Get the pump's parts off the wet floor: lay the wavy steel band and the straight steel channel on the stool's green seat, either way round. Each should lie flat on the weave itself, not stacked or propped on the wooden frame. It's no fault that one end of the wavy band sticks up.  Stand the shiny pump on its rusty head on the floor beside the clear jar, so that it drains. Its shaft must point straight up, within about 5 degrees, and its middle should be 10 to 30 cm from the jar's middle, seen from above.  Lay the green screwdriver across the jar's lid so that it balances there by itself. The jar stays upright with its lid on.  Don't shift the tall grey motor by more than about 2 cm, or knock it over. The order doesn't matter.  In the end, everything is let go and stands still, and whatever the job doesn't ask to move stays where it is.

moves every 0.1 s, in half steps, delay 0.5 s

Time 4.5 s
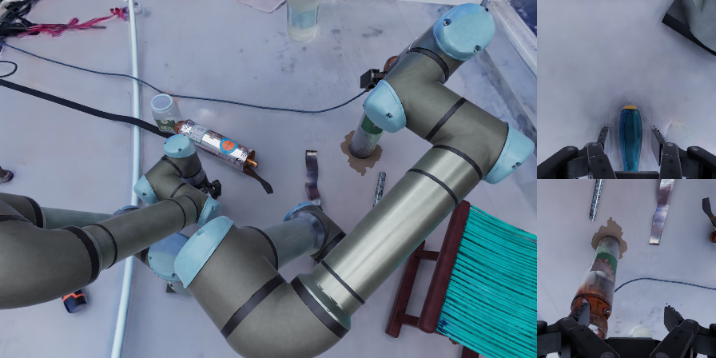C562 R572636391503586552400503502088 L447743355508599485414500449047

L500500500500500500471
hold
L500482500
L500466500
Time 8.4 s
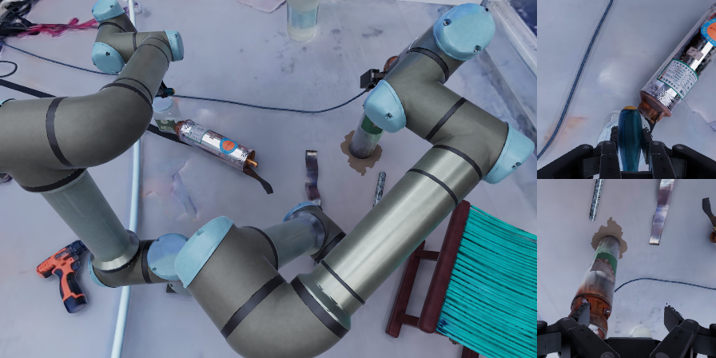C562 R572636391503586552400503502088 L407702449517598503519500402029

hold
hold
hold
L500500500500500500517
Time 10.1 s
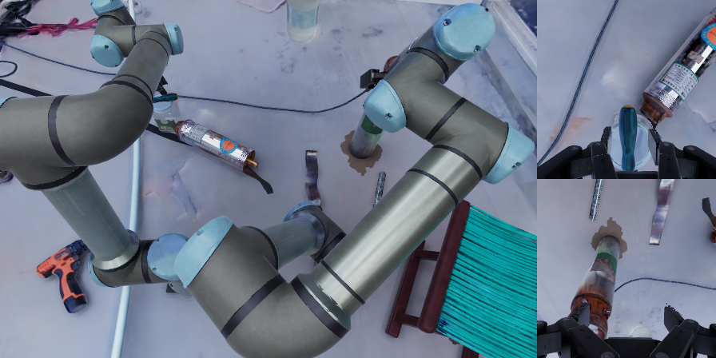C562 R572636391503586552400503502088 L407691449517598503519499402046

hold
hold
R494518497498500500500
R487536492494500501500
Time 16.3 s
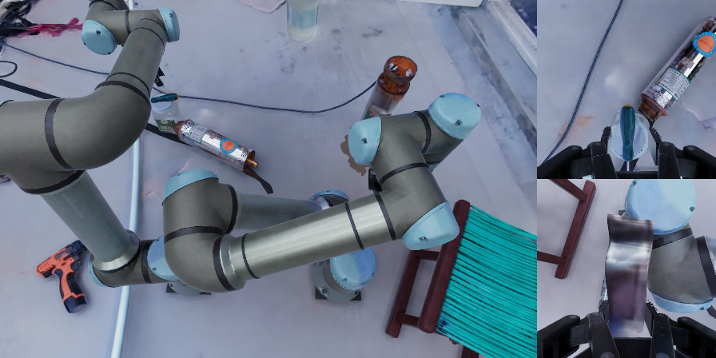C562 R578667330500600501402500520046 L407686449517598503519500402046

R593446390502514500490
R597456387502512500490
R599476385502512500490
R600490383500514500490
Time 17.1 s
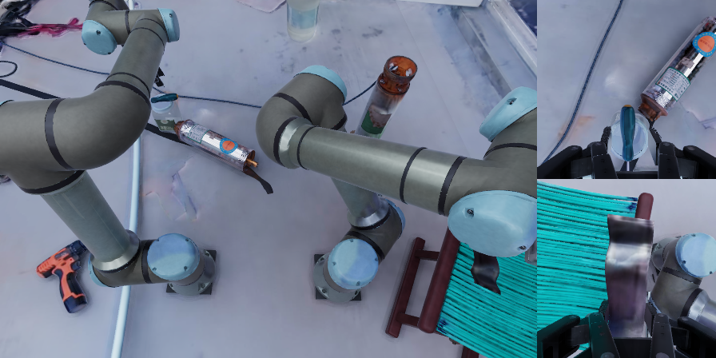C562 R611643292501600502407500537046 L407686449517598503519500402046

R521510477
R509504489
hold
hold
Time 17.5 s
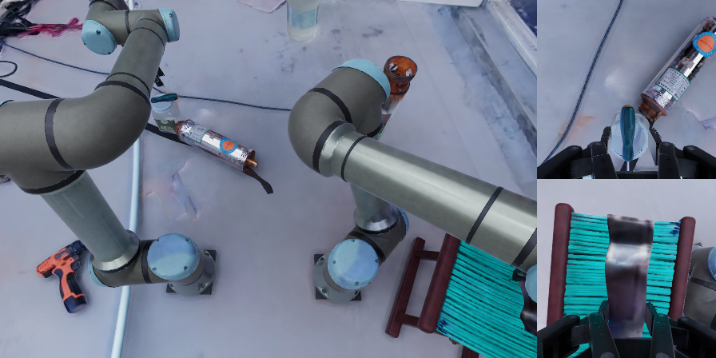C562 R626647274501600502410500544046 L407686449517598503519500402046

hold
hold
R496518499
R492536497
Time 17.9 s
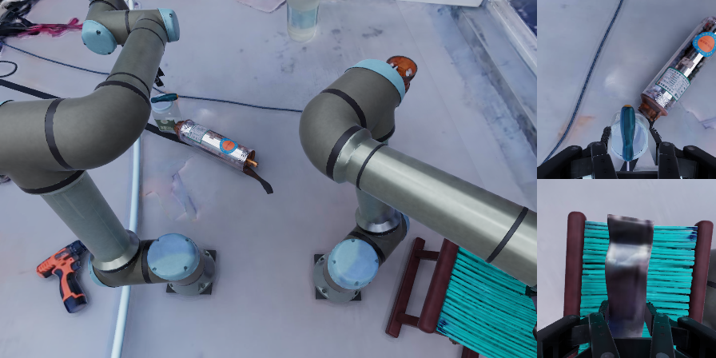C562 R629648271501600502411500546046 L407686449517598503519500402046

R487566496
R487580496500498500490
R492574497
R498556498
R502534500
R500528500
R500514500
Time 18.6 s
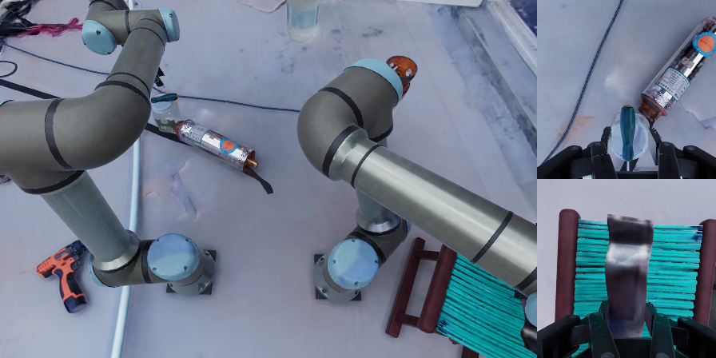C562 R627658271501600502411500545046 L407686449517598503519500402046

R500506500
hold
hold
R500502500500500500517
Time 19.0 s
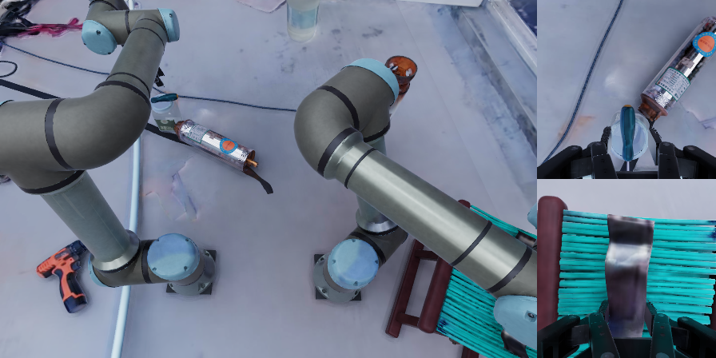C562 R627666270501600502411500545046 L407686449517598503519500402046

R500500500500500500517
R500500500500500500517
R500498500500500500513
R500478500
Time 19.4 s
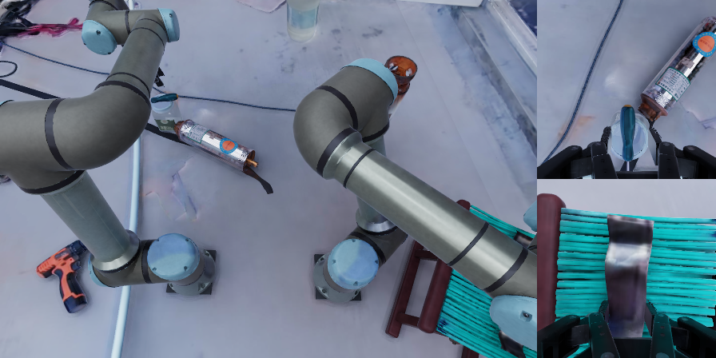C562 R627666270501600502411500545046 L407686449517598503519500402046

R500458500
R500420498
R500398500
R500402500
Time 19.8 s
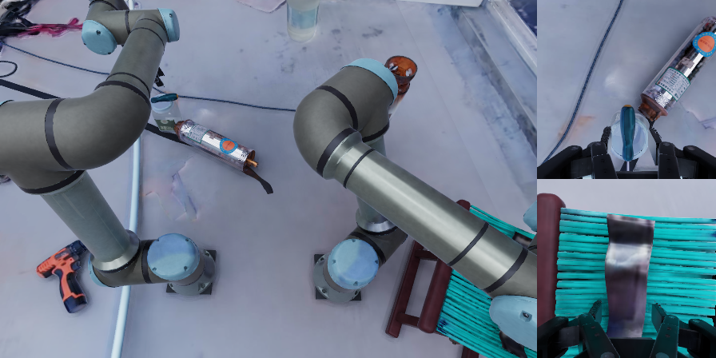C562 R626667270501600502411500545063 L407686449517598503519500402046

R500426500
R500464500
R502484500
hold
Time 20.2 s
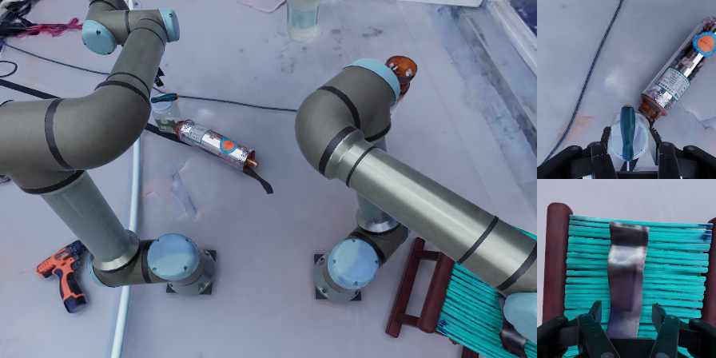C562 R626655270501600502411500545063 L407686449517598503519500402046

hold
hold
hold
R500496518
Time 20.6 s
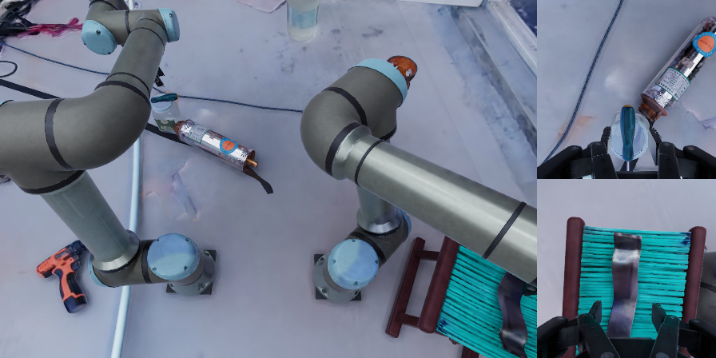C562 R626645270501600502411500545063 L407686449517598503519500402046

R501494538
R500486581
R499482607500498500500
R499478639498496500500
R498482649
R495490658498496498500
R491498654500496498500
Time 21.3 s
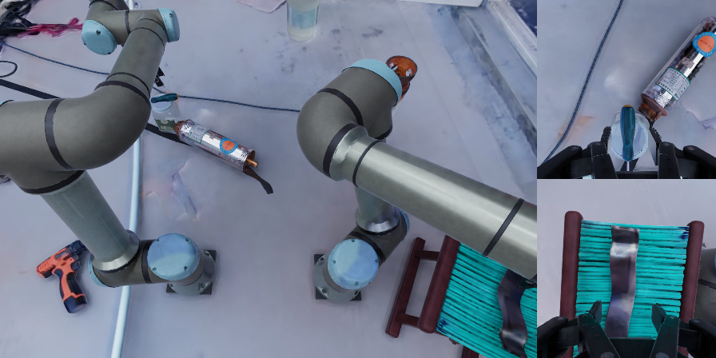C562 R627645276501600502411500545063 L407686449517598503519500402046

R487516653500494498495
R483530651498494500495
R473558640498494500494
R468576631
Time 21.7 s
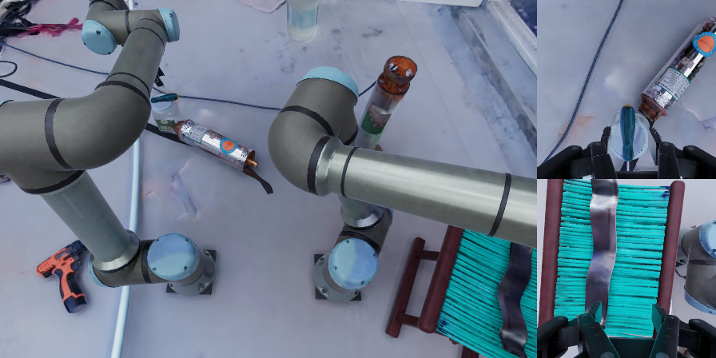C562 R627642303501600501410501543063 L407686449517598503519500402046

R459604606500496500500
R455616588
R451634557498496500500
R449638541498496498500
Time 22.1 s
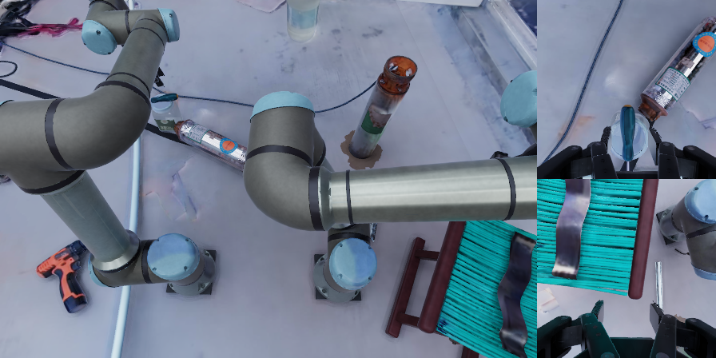C562 R624646330502600501408502539057 L407686449517598503519500402046

R448646523
R448646517500496498500
R447648513500496500495
R447646513498496500495
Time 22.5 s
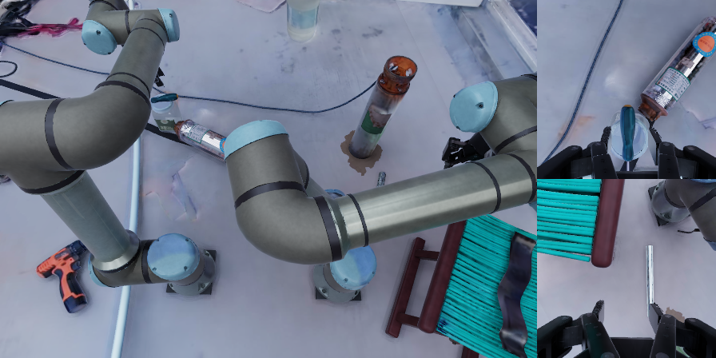C562 R616667347502600501407502538057 L407686449517598503519500402046

R449648512498496500495
R451648512
R465642508
R474632505500498500500
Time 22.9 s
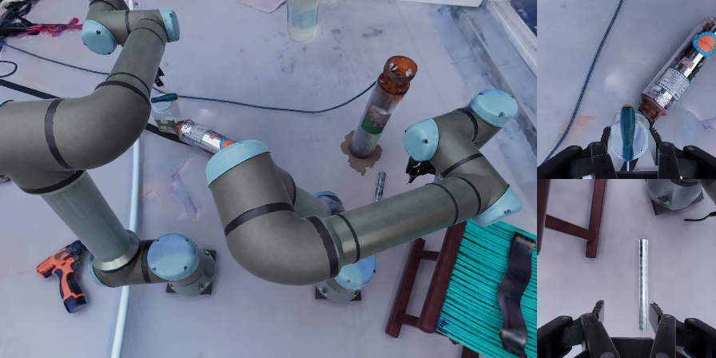C562 R607693351503600500406503535057 L407686449517598503519500402046

R490600501
R494574499
R500534500
R498516498
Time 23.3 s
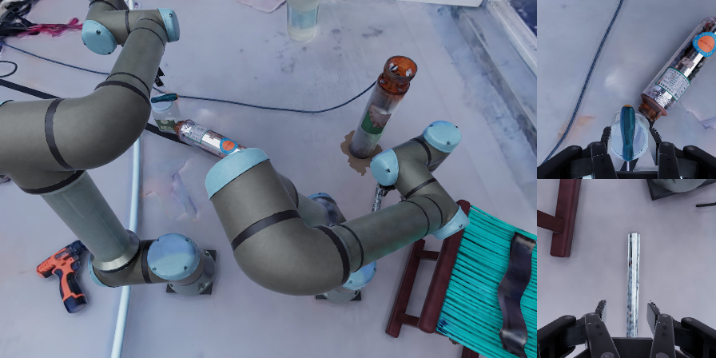C562 R598720354503600500406503533052 L407686449517598503519500402046

hold
hold
R498514496
R495528495500500502500
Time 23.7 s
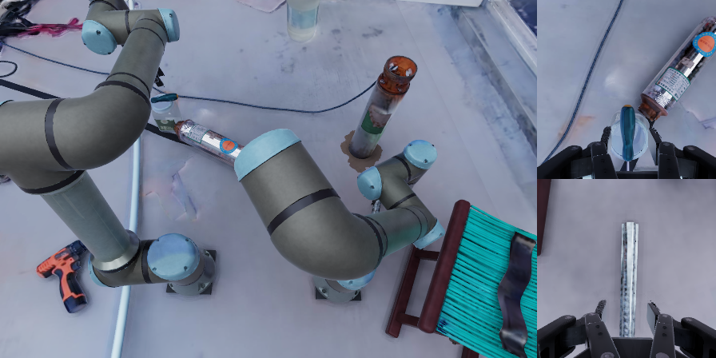C562 R597735354503600500405503532052 L407686449517598503519500402046

R495542495
R498544496500500504500
R498538498
R500528498
R500514500500500500493
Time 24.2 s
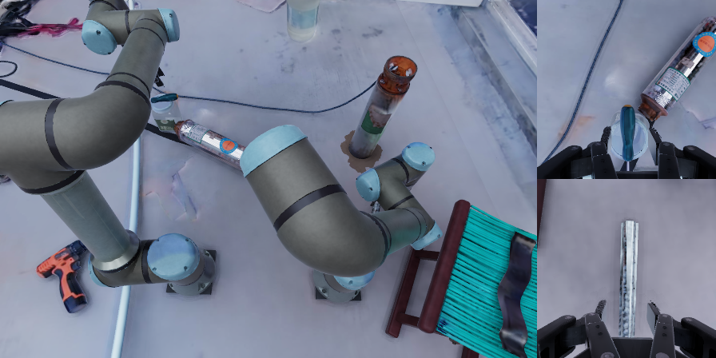C562 R596737353503600500405503532052 L407686449517598503519500402046

R500506498500500500493
R498502500500500500460
R498502500500500500460
R500502500500500500460
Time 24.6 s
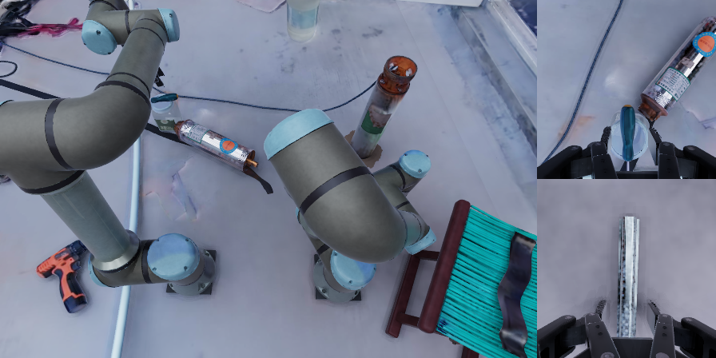C562 R596744353501600500405501532052 L407686449517598503519500402046

R500500498500500500472
R500500498500500500477
R498498498500500500477
R500500500500500500477
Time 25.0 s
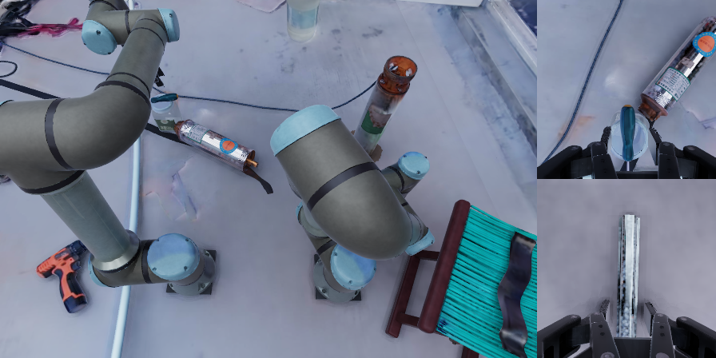C562 R596745353501600500405501532028 L407686449517598503519500402046

hold
R500480500
R500458500
R502412500
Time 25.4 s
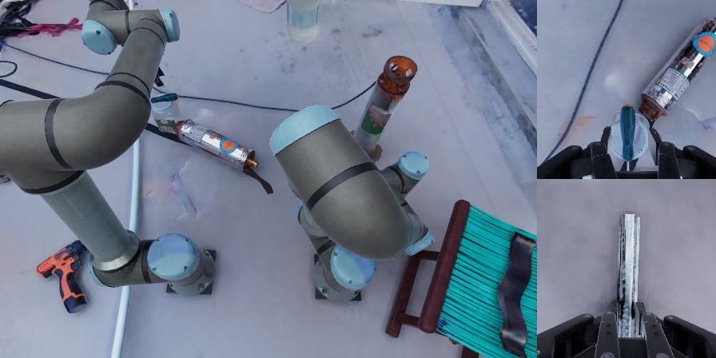C562 R596745353501600500405501533023 L407686449517598503519500402046

R502384500
R501352494
R498344486
R497338474500504500490
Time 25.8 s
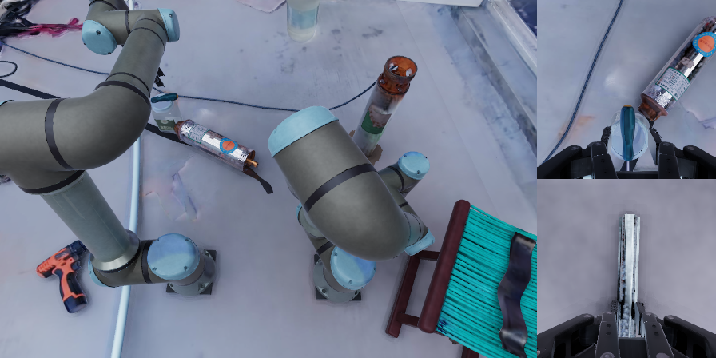C562 R596742353501600500405501532023 L407686449517598503519500402046

R496340468500506500490
R493342463502506498490
R493342463502506498490
R493342461502506498490
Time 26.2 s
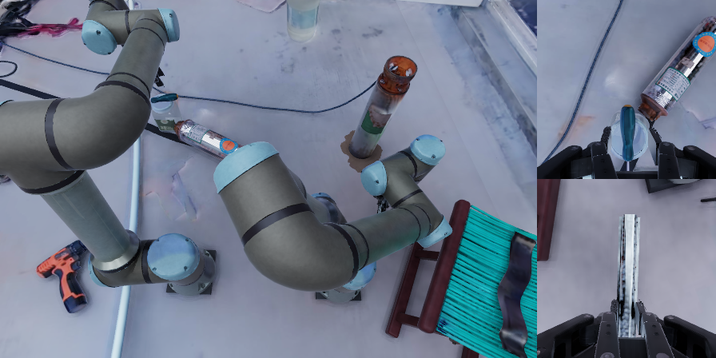C562 R595718351501600500405501532023 L407686449517598503519500402046

R495342460500506500490
R500346448500506500490
R504352435500506500490
R513368412502508500490
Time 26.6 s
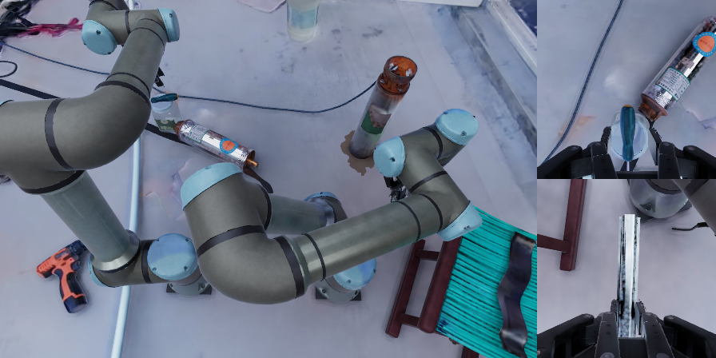C562 R595693346501600500406501535023 L407686449517598503519500402046

R521382397502508500490
R535416373502508500490
R543440362500508498490
R550478353500508498490
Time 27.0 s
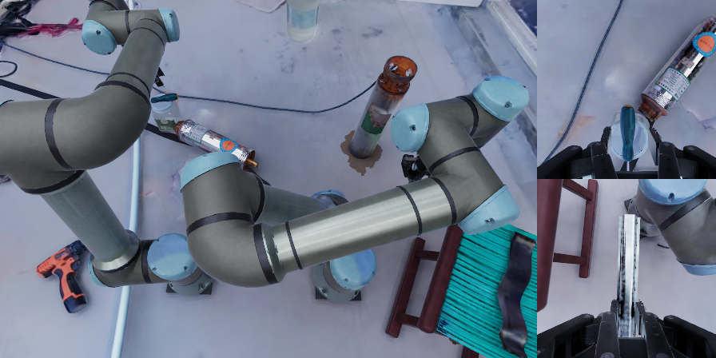C562 R594661336501600500408501540023 L407686449517598503519500402046

R554494352500508498490
R555518360502506500490
R552526371502506500490
R539526405
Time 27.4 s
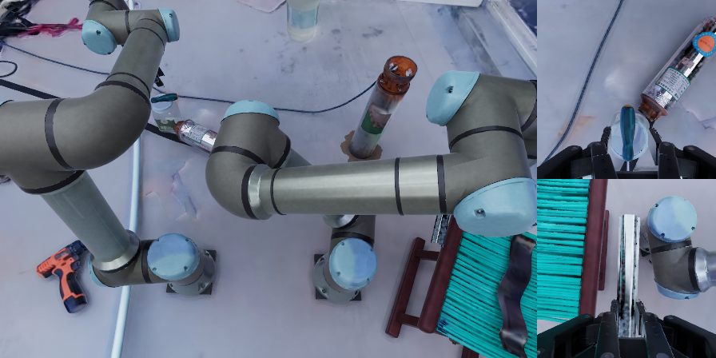C562 R600645314502600501410501544023 L407686449517598503519500402046

R530520430
R514510470
R506504487
hold
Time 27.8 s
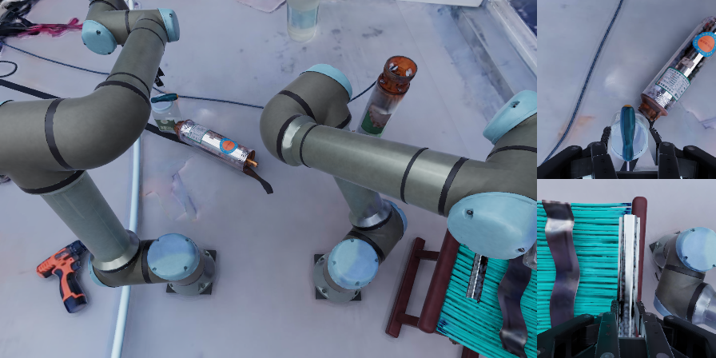C562 R610646289502600501412502548023 L407686449517598503519500402046

hold
R500518500
R500534500500502500490
R500566500
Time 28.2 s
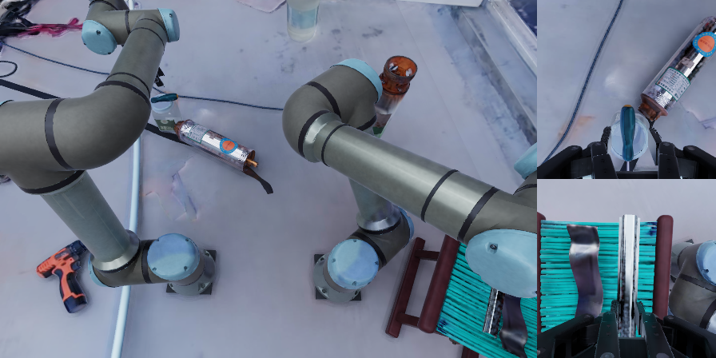C562 R613648280502600501413502549023 L407686449517598503519500402046

R502580500
R500574500
R500554500
R500534500
R500528500
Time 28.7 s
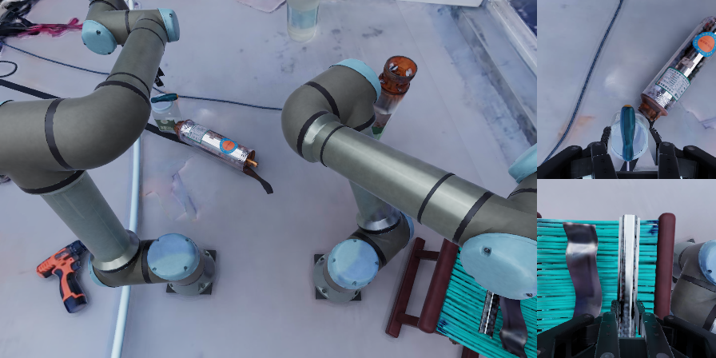C562 R613653280502600501413501549023 L407686449517598503519500402046

R500514500
R498506500
hold
hold
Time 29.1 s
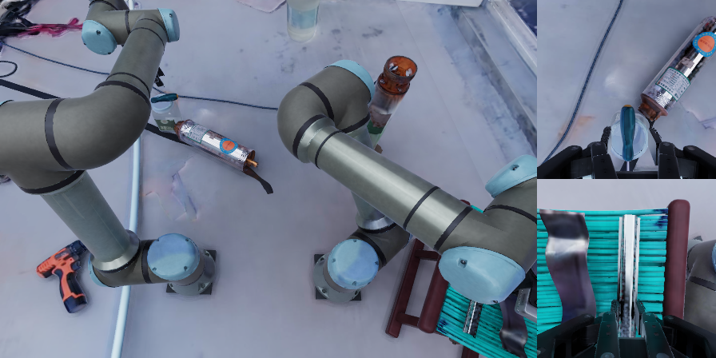C562 R614665280502600501413501549023 L407686449517598503519500402046

hold
R500500500500500500517
R500498500500500500517
R500498500500500500517
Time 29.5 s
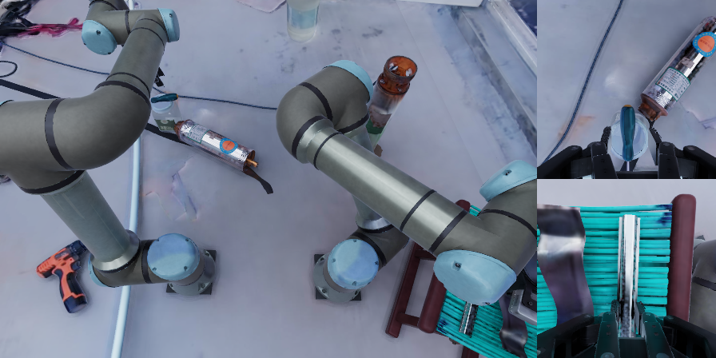C562 R614667280502600501413502549023 L407686449517598503519500402046

R500498500500500500510
R500478500
R500456500
R500420500
R502400500
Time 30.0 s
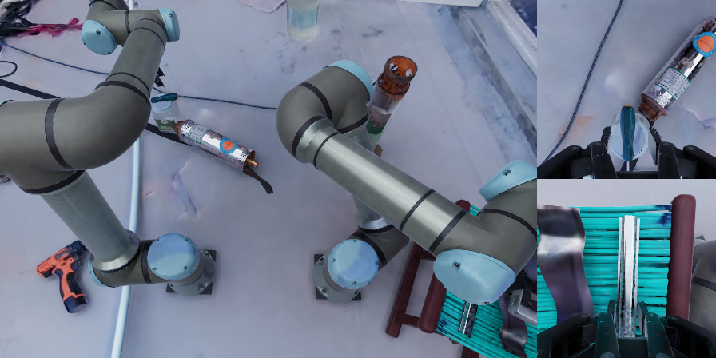C562 R613667280502600501413501549040 L407686449517598503519500402046

R502404500
R502428500
R500464500
R500486500
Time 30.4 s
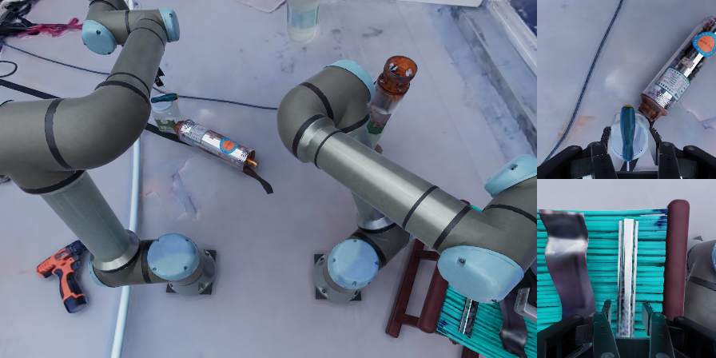C562 R613662280503600501413502549039 L407686449517598503519500402046

hold
hold
L511508489498488502500
L523514477496476502500
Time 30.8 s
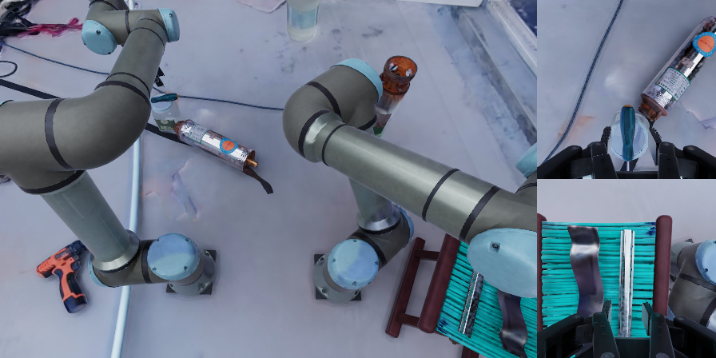C562 R614645280503600501413502549039 L407686449517598503519500402046

L549526454495452505500
L565534440493436507500
L583544423491420507500
L589546418493412507500
L597548417495408507500
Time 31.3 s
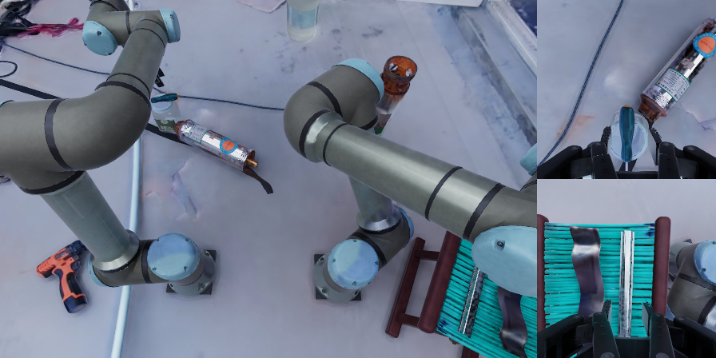C562 R613645280502600501413502549039 L409687447516599503525499403046

L599548419495408509500
L602546425497408508500
L602546425499408508500
L606544428501408506500
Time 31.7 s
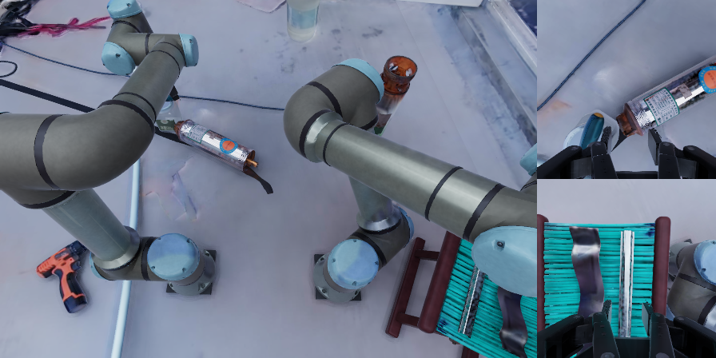C562 R613646280502600501413501549039 L422695435511599504565496424046

L608546430503408506500
L611544434505406505500
L613544436505406507500
L615542439507408505500
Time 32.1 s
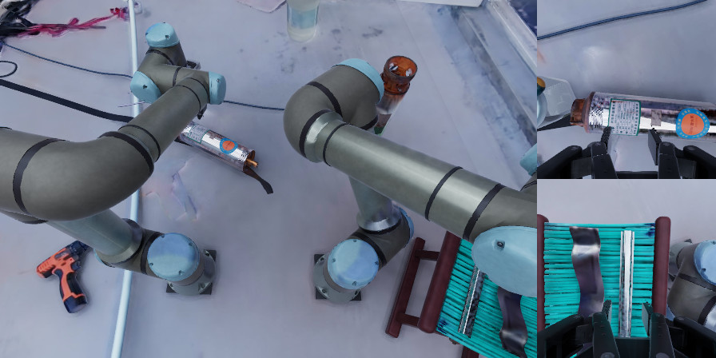C562 R613646280502600501413502549039 L441703420502600506596499474046

L618542441509408505500
L610540446511414505500
L605536453511420505500
L576526466509442505500
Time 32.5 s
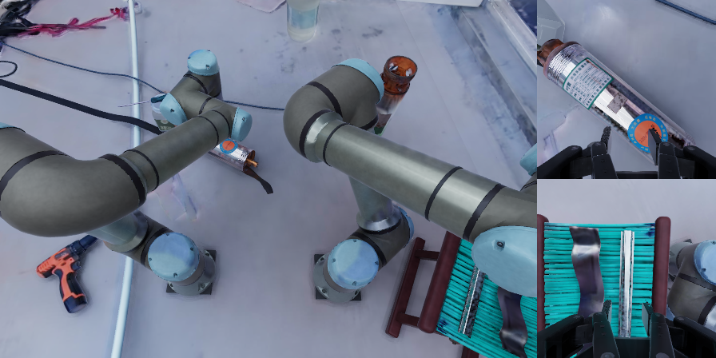C562 R614646280502600501413502549039 L461711408495600507595503532046

L555520475506458503500
L525508489504480501500
L511504495502492500500
hold
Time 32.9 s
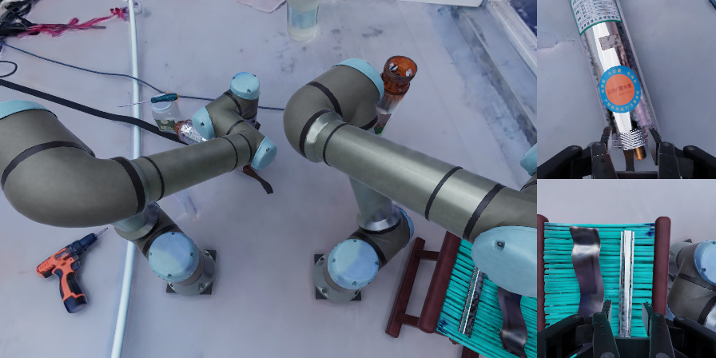C562 R614646280502600501413502549039 L481718398488599508564502577046

hold
hold
L500518500
L500534500
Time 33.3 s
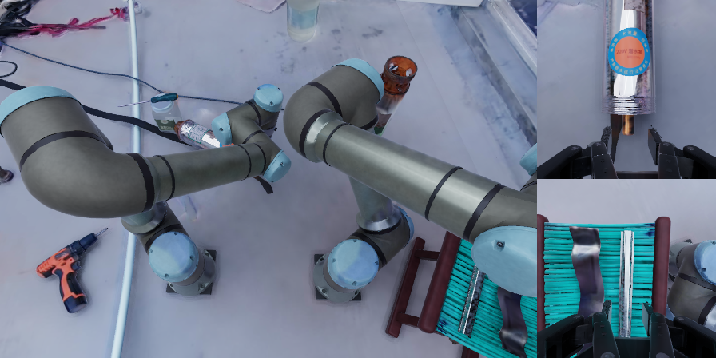C562 R614646280502600501413502549039 L488721395485598508548500588046

L496562500500498500500
L494576501
L492570501
L492552503
